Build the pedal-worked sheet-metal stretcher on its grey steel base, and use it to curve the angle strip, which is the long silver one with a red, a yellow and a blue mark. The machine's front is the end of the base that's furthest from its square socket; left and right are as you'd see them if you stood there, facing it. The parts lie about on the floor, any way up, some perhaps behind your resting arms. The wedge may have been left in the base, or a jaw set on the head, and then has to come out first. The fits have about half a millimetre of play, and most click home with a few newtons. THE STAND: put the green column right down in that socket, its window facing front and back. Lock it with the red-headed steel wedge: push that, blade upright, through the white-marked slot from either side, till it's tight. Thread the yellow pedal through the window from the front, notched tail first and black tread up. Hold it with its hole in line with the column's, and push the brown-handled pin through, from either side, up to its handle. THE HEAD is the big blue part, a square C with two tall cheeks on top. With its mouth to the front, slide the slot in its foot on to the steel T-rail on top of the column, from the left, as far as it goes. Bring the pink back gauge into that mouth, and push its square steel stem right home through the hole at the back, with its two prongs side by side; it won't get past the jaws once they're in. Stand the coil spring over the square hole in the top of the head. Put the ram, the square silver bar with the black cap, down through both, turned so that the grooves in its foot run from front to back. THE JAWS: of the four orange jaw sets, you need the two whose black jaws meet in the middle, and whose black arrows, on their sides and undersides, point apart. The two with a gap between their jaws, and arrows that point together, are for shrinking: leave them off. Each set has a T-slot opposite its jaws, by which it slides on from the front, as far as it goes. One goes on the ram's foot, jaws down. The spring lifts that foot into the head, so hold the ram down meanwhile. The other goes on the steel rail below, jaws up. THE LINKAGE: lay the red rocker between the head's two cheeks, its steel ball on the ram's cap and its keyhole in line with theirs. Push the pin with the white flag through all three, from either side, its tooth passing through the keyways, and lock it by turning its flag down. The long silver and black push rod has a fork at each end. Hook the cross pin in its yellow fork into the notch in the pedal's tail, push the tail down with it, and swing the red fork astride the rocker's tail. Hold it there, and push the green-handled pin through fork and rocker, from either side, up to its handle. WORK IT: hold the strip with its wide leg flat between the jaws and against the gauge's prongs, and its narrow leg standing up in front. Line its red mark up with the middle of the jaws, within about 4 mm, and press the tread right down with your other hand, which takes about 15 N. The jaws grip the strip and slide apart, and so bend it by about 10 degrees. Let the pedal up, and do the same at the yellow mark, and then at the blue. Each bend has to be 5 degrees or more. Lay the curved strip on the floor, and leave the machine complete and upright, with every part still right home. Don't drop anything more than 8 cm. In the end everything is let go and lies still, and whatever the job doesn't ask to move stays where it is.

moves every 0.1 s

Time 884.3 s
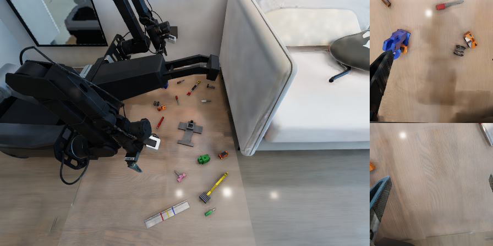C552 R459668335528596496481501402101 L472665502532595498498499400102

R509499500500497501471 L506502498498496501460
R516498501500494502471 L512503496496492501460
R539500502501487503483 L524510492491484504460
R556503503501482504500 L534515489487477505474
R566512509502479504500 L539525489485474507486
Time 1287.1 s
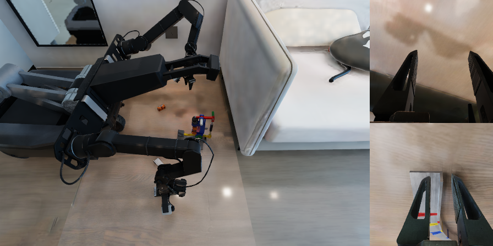C552 R476742323500600509400501490022 L507700478500600500456500590051

R500488499
R500476498
R499468496
R499471496
R499479497
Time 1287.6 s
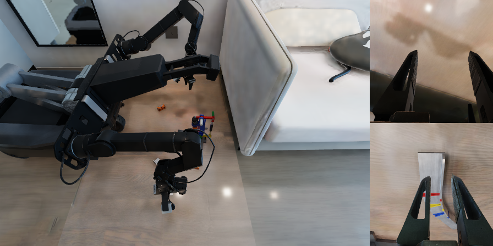C552 R477732323501600509400502490022 L507700478500600500456500590051

R498490499
R497496499
R498499499
hold
hold
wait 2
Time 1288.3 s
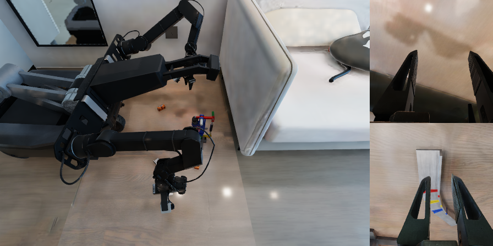C552 R477730322500600509400501491022 L507700478500600500456500590051

hold
hold
hold
hold
hold
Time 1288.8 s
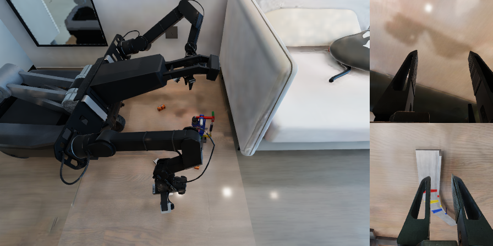C552 R476730322500600509400501490022 L507700478500600500456500590051

hold
hold
hold
hold
hold
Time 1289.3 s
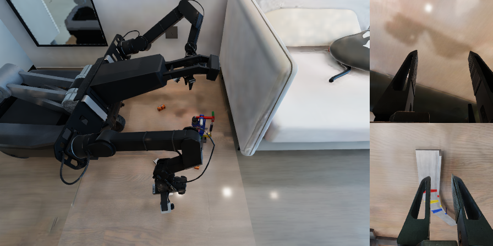C552 R476730322500600509400501490022 L507700478500600500456500590051

done
